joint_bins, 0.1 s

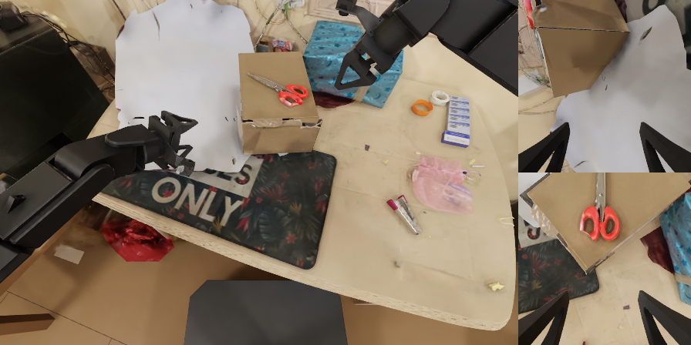R joints -63 40 62 -90 -71 12 75, 618 -153 249, 24 34 -91, 82 -57 0, 70. L joints 19 -44 -36 101 -48 -30 7, 570 192 115, 67 -54 -51, -39 33 -86, 69. Torso joints 58. Base. Camera 218 27 552, 49 0 -87, 0 -100 0

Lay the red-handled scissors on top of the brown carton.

done
